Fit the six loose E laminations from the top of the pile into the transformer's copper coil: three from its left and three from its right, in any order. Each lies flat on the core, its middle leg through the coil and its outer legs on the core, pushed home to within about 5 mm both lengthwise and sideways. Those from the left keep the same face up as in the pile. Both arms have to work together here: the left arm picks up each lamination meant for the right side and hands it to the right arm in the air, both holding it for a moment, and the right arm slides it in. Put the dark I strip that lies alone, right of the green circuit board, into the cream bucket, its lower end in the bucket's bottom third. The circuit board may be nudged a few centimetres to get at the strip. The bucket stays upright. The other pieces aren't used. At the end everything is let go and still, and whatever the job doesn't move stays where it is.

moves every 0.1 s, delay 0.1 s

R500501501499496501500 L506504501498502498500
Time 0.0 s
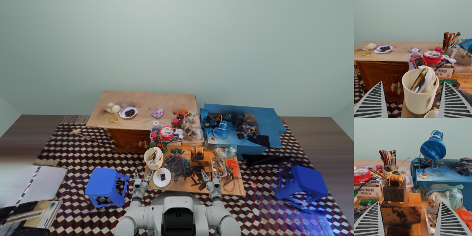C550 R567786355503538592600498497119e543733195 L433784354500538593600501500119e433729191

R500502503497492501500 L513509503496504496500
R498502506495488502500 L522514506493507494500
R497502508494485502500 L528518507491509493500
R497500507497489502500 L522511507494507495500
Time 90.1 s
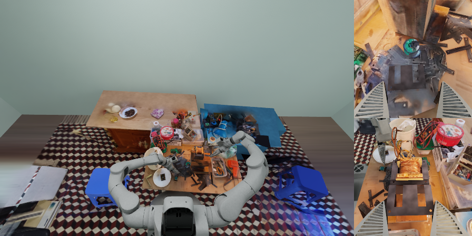C550 R575795401443582505509500600099e615697318 L499846383544588515533499406112e402721334

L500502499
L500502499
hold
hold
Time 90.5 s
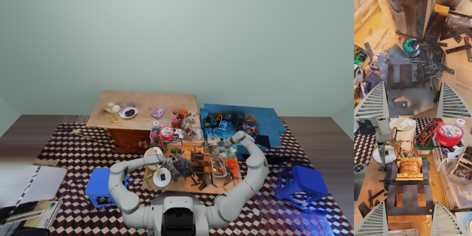C550 R575795401443582505509500600099e615697318 L499846382544588515533499406112e403722334

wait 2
L503503504500498500493
L505506509500497500493
L510509512500497499500
L511510514500497499500
L510508511500497499500
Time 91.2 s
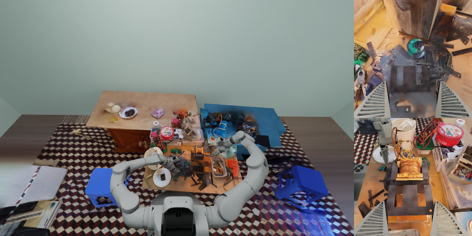C550 R575796401443582505509500600099e615697318 L500849386544588517536500407105e405723334

L507507507
L506508504
L504509502
L502509499
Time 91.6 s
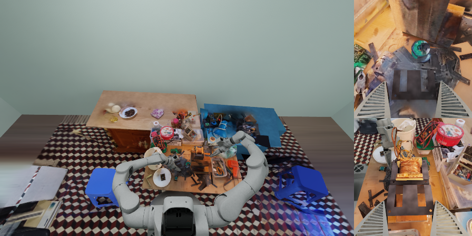C550 R575796401443582505509500600099e615697318 L503852390544588519539500408105e409726336

L501505498
L501504499
L501505499
L501506498
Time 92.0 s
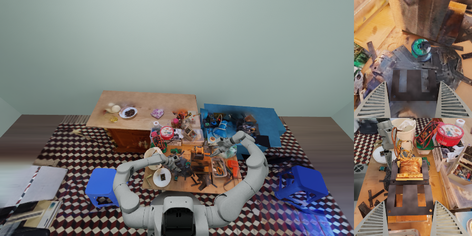C550 R575796401443582505509500600099e615697318 L503855390544588519539500408105e410727336

L501504498
L500504499
L500504499
L501504499
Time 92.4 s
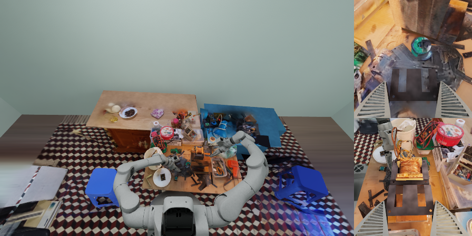C550 R575796401443582505509500600099e615697318 L503856390544588519539500408105e411728336

L501502499
hold
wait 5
L500500499500499500495
L500500500500499500495
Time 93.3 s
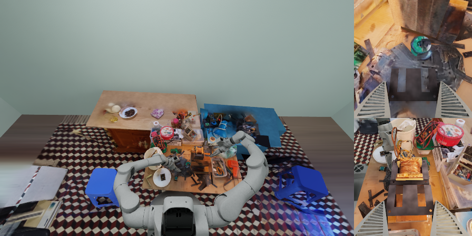C550 R575796401443582505509500600099e615697318 L503857390544588519539500408104e411729336

L500500499500500500494
L500500499500500500494
L500500499500500500495
L499500500500499500494
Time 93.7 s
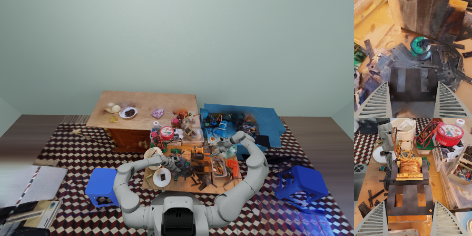C550 R575796401443582505509500600099e615697318 L504857389544588519539500408097e411729336

L499500500500499500495
L499500500500500500495
L499500500500500500507
hold
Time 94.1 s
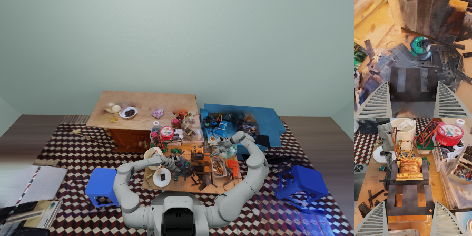C550 R575796401443582505509500600099e615697318 L504857389544588519539500408097e411729336

hold
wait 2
L500500500500500500509
hold
L500501500
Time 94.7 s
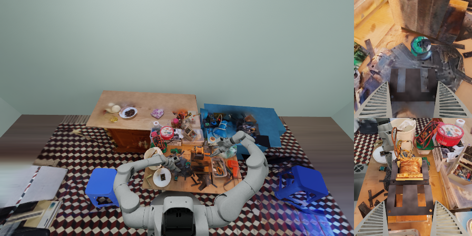C550 R575796401443582505509500600099e615697318 L503857390544588519539500408097e411729336

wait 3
L500494500
L500487500
L503471505500502500500
L506459510500504500500
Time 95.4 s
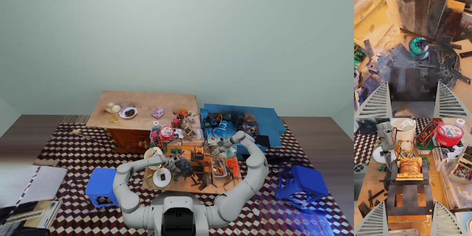C550 R575796401443582505509500600099e615697318 L504854388544588518539499408097e410727336

L513450515501508500500
L517447518501512500500
L520446521501513500500
L519446523502512500500e516473512
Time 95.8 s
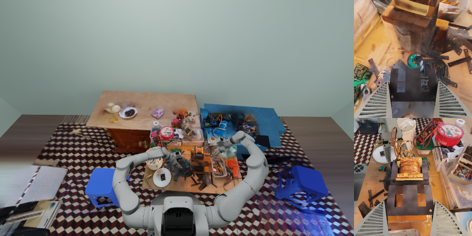C550 R575796401443582505509500600099e615697318 L509836392547588510526498403097e412716340

L520446523502513500500e518475511
L520448519501513500500
L522447520501512500500
L521448520502512500500
